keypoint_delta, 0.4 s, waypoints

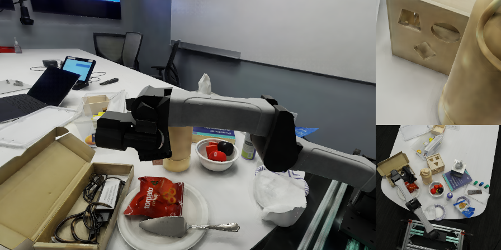R -65 328 471, -5 50 86, 98 -14 13, 27. Camera 429, 3 44 90, 100 -7 0

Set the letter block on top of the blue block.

R524475492502506494487509494
